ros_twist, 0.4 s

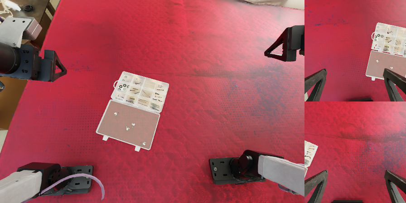R 279 -350 319, 48 0 -88, 2 -100 1, 90. L 276 277 277, 42 -6 -90, -14 -99 0, 90. Camera 50 12 562, 40 -4 -92, -5 -100 2

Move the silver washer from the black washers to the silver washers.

right_twist: {linear: {x: 0.000, y: 0.000, z: 0.000}, angular: {x: 0.00, y: 0.00, z: 0.00}}
right_gripper: {position: 0.090}
left_twist: {linear: {x: 0.009, y: -0.105, z: -0.052}, angular: {x: 0.02, y: 0.00, z: -0.11}}
left_gripper: {position: 0.090}
